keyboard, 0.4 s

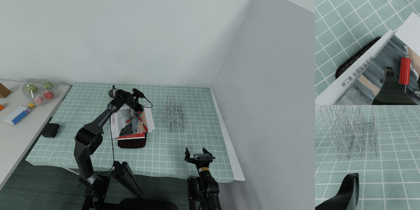R 245 778 282, -6 35 94, 99 10 2, 100. L -113 723 544, 23 91 34, 77 5 -64, 34. Camera 904, 2 79 62, 100 -3 0

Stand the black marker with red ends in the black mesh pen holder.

L> d2 r1 s3 e1
